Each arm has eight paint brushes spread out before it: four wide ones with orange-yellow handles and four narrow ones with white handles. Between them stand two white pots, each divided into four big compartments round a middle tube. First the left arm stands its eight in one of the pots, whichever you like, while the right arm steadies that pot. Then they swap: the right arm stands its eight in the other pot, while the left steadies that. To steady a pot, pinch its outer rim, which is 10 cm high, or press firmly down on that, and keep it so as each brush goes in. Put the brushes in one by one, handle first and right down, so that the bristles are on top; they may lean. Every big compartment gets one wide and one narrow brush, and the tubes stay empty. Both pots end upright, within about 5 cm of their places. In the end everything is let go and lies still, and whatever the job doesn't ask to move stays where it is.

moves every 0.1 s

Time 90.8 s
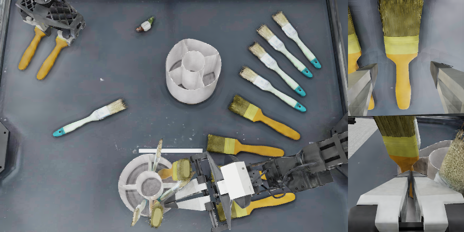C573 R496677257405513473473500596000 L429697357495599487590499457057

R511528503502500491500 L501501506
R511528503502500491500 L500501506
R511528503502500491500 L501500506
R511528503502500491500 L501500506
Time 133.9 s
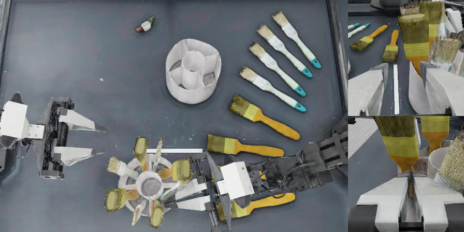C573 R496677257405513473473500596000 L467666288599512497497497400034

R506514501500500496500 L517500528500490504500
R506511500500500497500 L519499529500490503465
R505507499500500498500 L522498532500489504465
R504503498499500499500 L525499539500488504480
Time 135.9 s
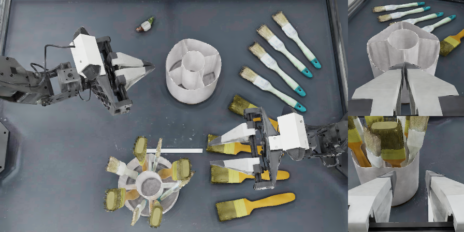C573 R518667283402518493493501600037 L488667324590530533534500406000

R516501530500509495528 L502499503
R516501529500509495515
R518502532500510495505
R520501539500512494500
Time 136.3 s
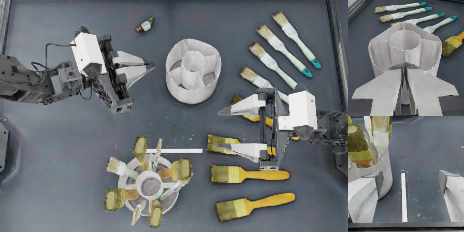C573 R522665294402521505506501600058 L488667325590530533535500406000

R516503530500509495500
R516503529500509495500
R518503530500510495500
R519502536499513495500
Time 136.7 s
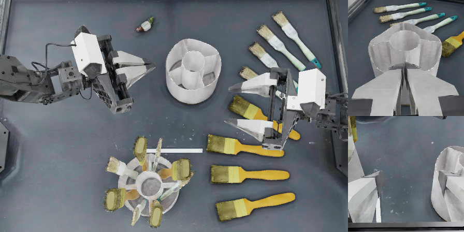C573 R526662304404523516516501599058 L488667325590530533534500406000

R516505528499510495500
R514505523499508495500
R513505519499507495500
R512505519499507495500
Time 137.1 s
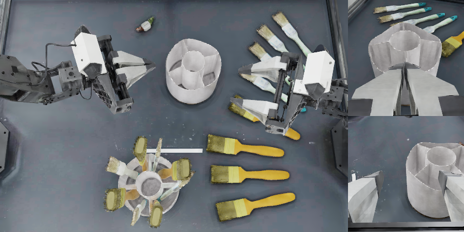C573 R530661314408526527529501596058 L488667325590530533534500406000

R509505516499506496500
R507505514499505497500
R505503511500504498500
R504504510500503498500
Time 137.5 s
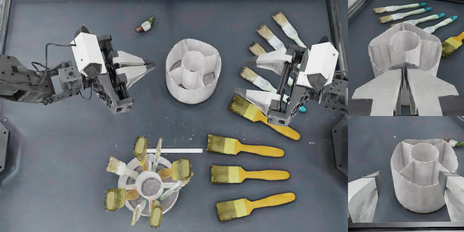C573 R532661319410528533534501594058 L488666325590530533534500406000

R504503509500503498500
R504503509499503498500
R503502509499503498500
R502502507
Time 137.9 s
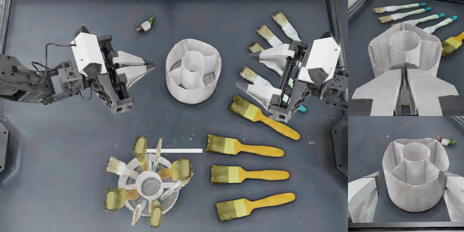C573 R534661322411529535537501593058 L488666325590530533534500406000

R501503504
R500503502
R500503501
R500503501
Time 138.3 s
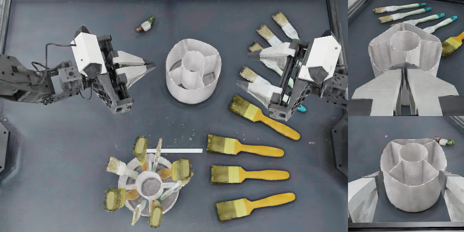C573 R534661322411529536537500593058 L488666325590530533534500406000

R500504501
R500503501
R500502501
hold
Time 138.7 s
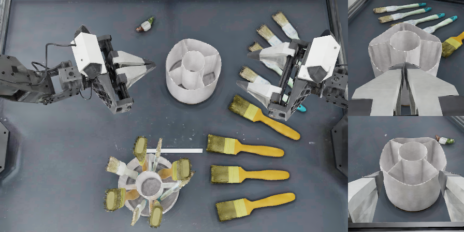C573 R534661322412530536538500593058 L488666325590530533534500406000

hold
hold
R505507504496503492488 L507504508501499497500
R511512508493505485488 L513510516502497494500
R515514510491505481493 L516512523503496492500
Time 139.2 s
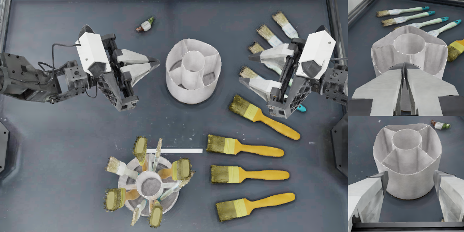C573 R536664324417542537541501591047 L491669328590525535536500407000

R516515511490506481500 L518512524503496491500
R516515511490506481500 L518512524503497491500
R515514510489506481500 L517512524503497492500
R515514510489507480500 L513512519503497493500
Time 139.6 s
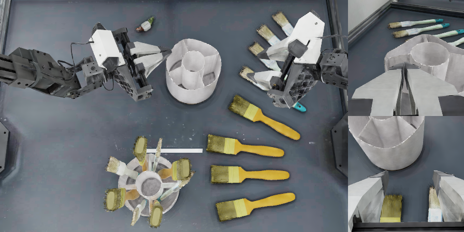C573 R542670328433565535549504587046 L497674337590516540540501408000

R516514511490506479500 L510512514502498495500
R516515511491505479500 L506512507501499497500
R516514512489506481500 L502510504
R516514511488506482500 L500509500499500500500
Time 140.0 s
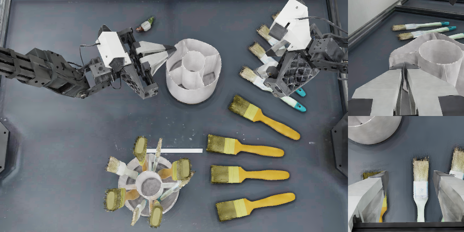C573 R547675332454584530557502582046 L499677339590511541541501409000

R516514510487506482500 L498510499
R515514509487507482500 L496513497498500504500
R515513509487506482500 L495517496497500506500
R515513509486507483500 L494520496497500507500
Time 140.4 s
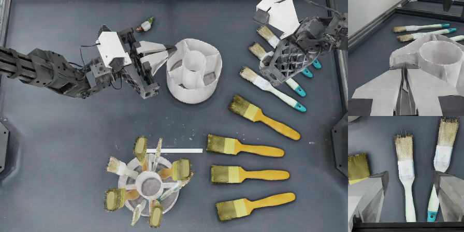C573 R553681336477596518564501577046 L499677340590511541542500409000

R515513510486507483500 L493524495496500508500
R515512510485507484500 L492527494496500509500
R515512509485507484500 L491529493496500510500
R514515509485507485500 L491529493496500510500
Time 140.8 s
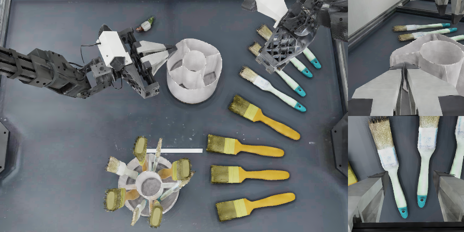C573 R558686340498600502571500570046 L499677340590511542542499409000

R511515509487506487500 L492527494497501509500
R508513507490505490500 L492528494497501509500
R503510505494502495500 L492527494497501509500
R500509504497501498500 L492526493497501509500
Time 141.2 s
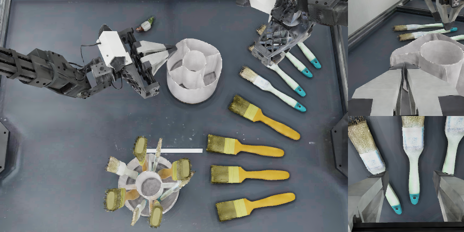C573 R561692343510599490575499566046 L499677340590512542542499409000

R498507503 L492527493497501509500
R497506503 L492527494497501509500
R497505503499500500500 L492527494497501509500
R498504503 L492527494497501509500
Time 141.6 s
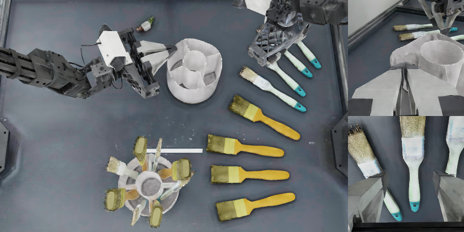C573 R560695344511599489576499565046 L499677340590512542542499409000

R498504502 L492527493497501509500
R498503502 L492527493497501509500
L492527494497501509500
L492527494497501509500
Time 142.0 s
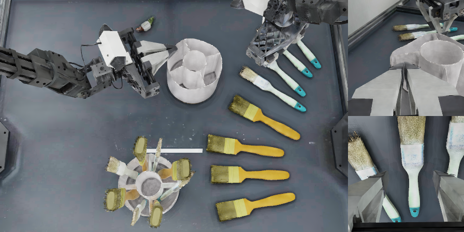C573 R559697345511599488576499565046 L499677340590512542542499409000

R500497499 L492527494497501509500
R500496499 L492527493497501509500
R500496499 L492527493497501509500
R500497499 L491527494497501509500
R500497499 L491527494497501509500
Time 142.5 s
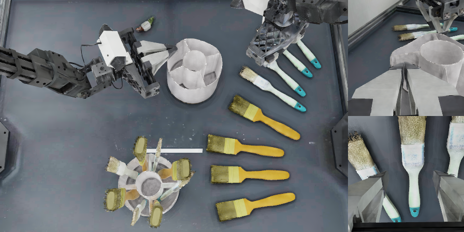C573 R559697345511599488576500565046 L499677340590512542542499409000

R500498499 L491527494497501509500
L492527493497501509500
L492527493497501509500
L492527493497501509500
L491527494497501509500
R500503501500500499493 L491527494497501509500
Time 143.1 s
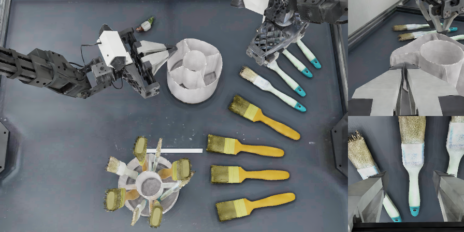C573 R559696345510599489576500565045 L499677340590512542542499409000

R499506502499500499493 L491527494497501509500
R500507502 L492527493497501509500
R499509504500499499500 L492527493497501509500
R497509506 L492527493497501509500
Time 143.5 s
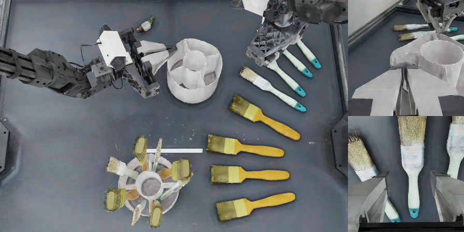C573 R559698345511599488575499566040 L499677340590512542542499409000

R497509506 L491527494497501509500
R497509506 L491527494497501509500
R498510506500499500500 L491527494497501509500
R498509506 L492527493497501509500
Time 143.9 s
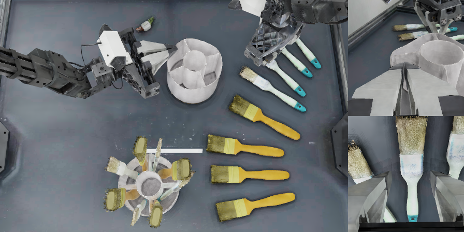C573 R559700346511599489575499567040 L499677340590512542542499409000

R498509505 L492527493497501509500
R497510505 L492527493497501509500
R498510503 L491527494497501509500
R498510503 L491527494497501509500
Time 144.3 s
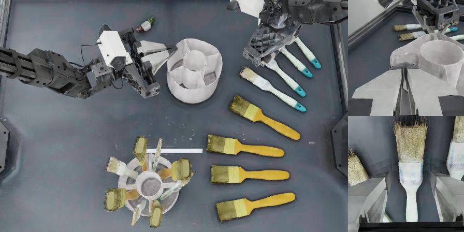C573 R558702347511599489574500567040 L499677340590512542542499409000

R499510502 L491527494497501509500
R500511502 L492527493497501509500
R500511502 L492527493497501509500
R500511501 L492527493497501509500
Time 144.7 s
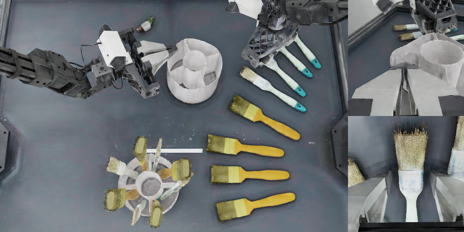C573 R558704347510599489574500567040 L499677340590512542542499409000

R500500500 L491527494497501509500
L491527494497501509500
L491527494497501509500
L492527493497501509500
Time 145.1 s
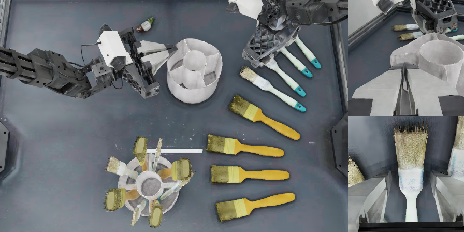C573 R558704347511599488574500567040 L499677340590512542542499409000

R499501502 L492527493497501509500
L492527493497501509500
R499501501501500501460 L491527494497501509500
R499501501501500501460 L491527494497501509500
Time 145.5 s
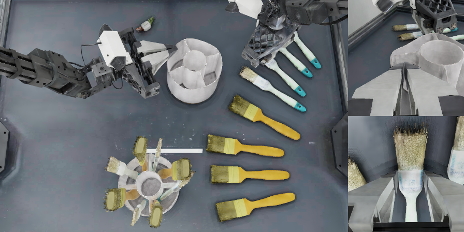C573 R558704348511599489574499567026 L499677340590512542542499409000

R500501500500500500475 L491527494497501509500
R501501499500500500476 L492527493497501509500
R500501500500500500476 L492527493497501509500
R497480496503499505490 L492527493497501509500
R493458494507498511490 L491527494497501509500
R486448488509495515490 L491527494497501509500
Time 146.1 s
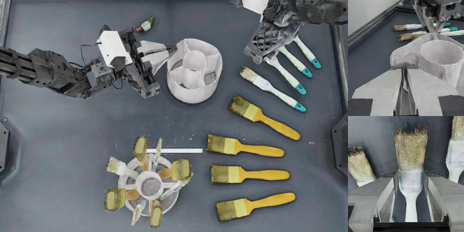C573 R556696347503600494574502567025 L499677340590512542542499409000

R481451481510491517490 L491527494497501509500
R477458476510489517490 L492527493497501509500
R475460475510488517490 L492527493497501509500
R475462475510488517490 L492527493497501509500
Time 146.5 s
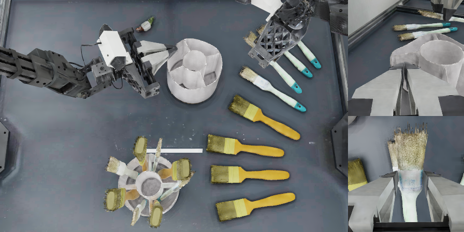C573 R549681341482598506564507576025 L499677340590512542542499409000

R476463475510488517490 L491527494497501509500
R476463476510488517490 L491527494497501509500
R476463476509488517490 L491527494497501509500
R476463476509488517490 L492527493497501509500
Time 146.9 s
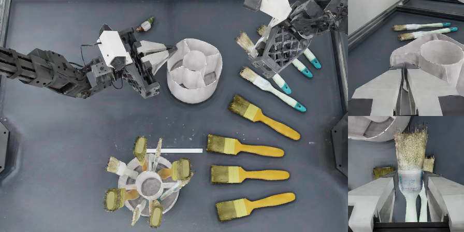C573 R540667333460591514551509586025 L499677340590512542542499409000

R476463475509488517490 L492527493497501509500
R475463475509488517490 L492527493497501509500
R475464476509488517490 L491527494497501509500
R473467478509489517490 L491527494497501509500
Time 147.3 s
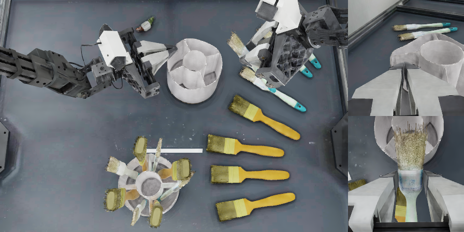C573 R532653326440578517537508593025 L499677340590512542542499409000

R472468482510490517490 L491527494497501509500
R468473487511491517490 L492527493497501509500
R464477492512493517490 L492527493497501509500
R461485500512496517490 L492527493497501509500
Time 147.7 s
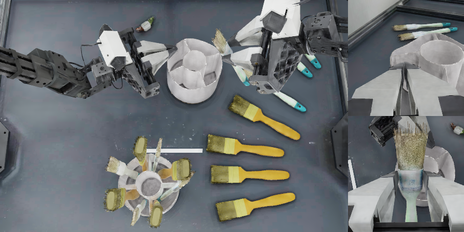C573 R521643323423560521527500596025 L499677340590512542542499409000

R459492506512498516490 L491527494497501509500
R469498506509500511490 L491527494497501509500
R470500508508502510490 L491527494497501509500
R470501509508503509490 L492527493497501509500
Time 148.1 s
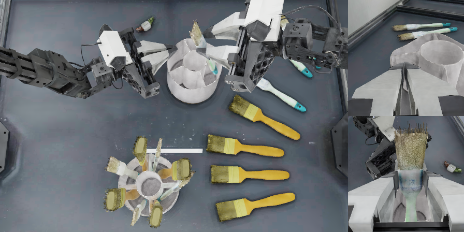C573 R510641326415545528528493596025 L499677340590512542542499409000

R469500509509503509490 L492527493497501509500
R478498505506502506490 L492527493497501509500
R480496504503504506490 L491527494497501509500
R481497504502504507490 L491527494497501509500
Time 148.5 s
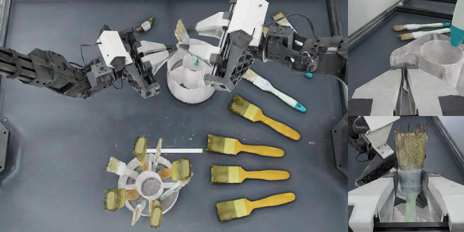C573 R503642329413537533531487594025 L499677340590512542542499409000

R482497505502504507490 L491527494497501509500
R484496503503502506490 L492527493497501509500
R486496502502502505490 L492527493497501509500
R487496502502501504490 L492527493497501509500
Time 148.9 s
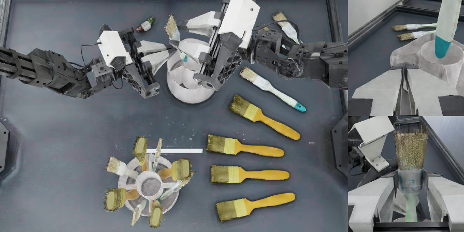C573 R499642330413531537535486593025 L499677340590512542542499409000

R487495501502501504490 L491527494497501509500
R488496501502501504490 L491527494497501509500
R488496500502501504490 L491527494497501509500
R491496499502500503490 L492527493497501509500
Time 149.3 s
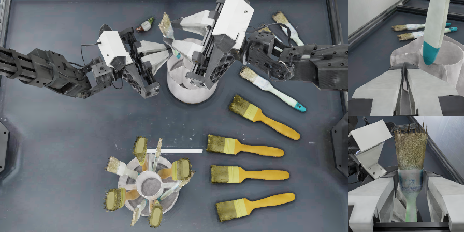C573 R496642332412527540537485592025 L499677340590512542542499409000

R493496498 L492527493497501509500
R495496498 L492527493497501509500
R495496498 L491527494497501509500
R496496498 L491527494497501509500
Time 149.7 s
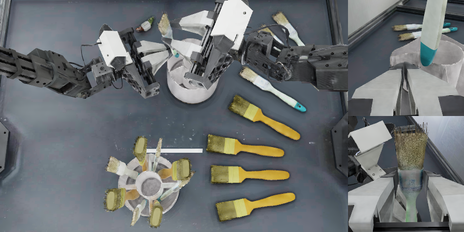C573 R496642332412526540537484592025 L499677340590512542542499409000

R496496497 L491527494497501509500
R497497497 L492527493497501509500
R498498498 L492527493497501509500
L492527493497501509500
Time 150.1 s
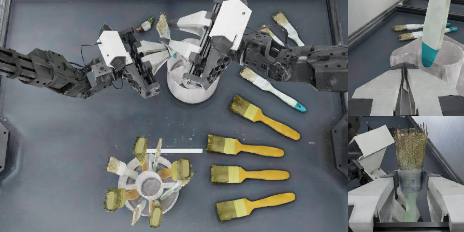C573 R495641331412525539537484592025 L499677340590512542542499409000

L491527494497501509500
L491527494497501509500
L491527494497501509500
L492527493497501509500
L492527493497501509500
L492527493497501509500
L491527494497501509500
L491527494497501509500
L491527494497501509500
L492527493497501509500
R501515500 L492527493497501509500
R502530499 L492527493497501509500
R504541499 L491527494497501509500
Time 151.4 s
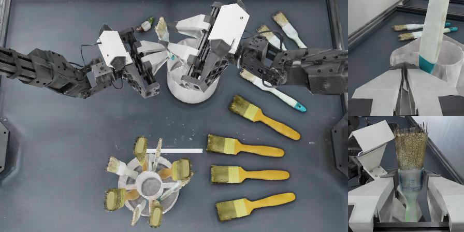C573 R495646331412524540537485592025 L499677340590512542542499409000

R506545498499500498490 L491527494497501509500
R506543497 L491527494497501509500
R506538498 L492527493497501509500
R506532498 L492527493497501509500
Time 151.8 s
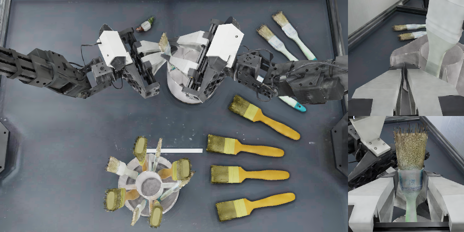C573 R495657331412525540537486592025 L499677340590512542542499409000

R505522499 L492527493497501509500
R505519498 L491527494497501509500
R506518498 L491527494497501509500
R506518498 L491527494497501509500
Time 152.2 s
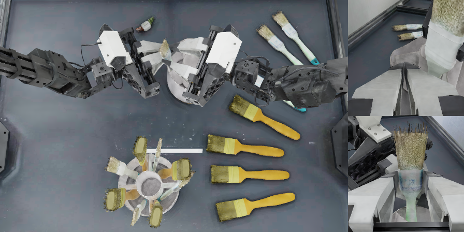C573 R496664331412525540537485592025 L499677340590512542542499409000

R506517498 L492527493497501509500
R505515499 L492527493497501509500
R505514499 L492527493497501509500
R506514499 L491527494497501509500
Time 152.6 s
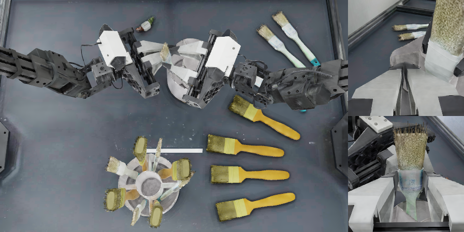C573 R496667331412525540537485592025 L499677340590512542542499409000

R506514499 L491527494497501509500
R506511500 L491527494497501509500
R506508499 L492527493497501509500
R505507500 L492527493497501509500
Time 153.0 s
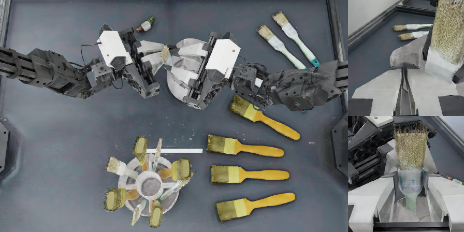C573 R496669331412525540537485592025 L499677340590512542542499409000

R506506500 L492527493497501509500
R506506500 L491527494497501509500
R506506500 L491527494497501509500
R504503500 L491527494497501509500
R503502501 L492527493497501509500
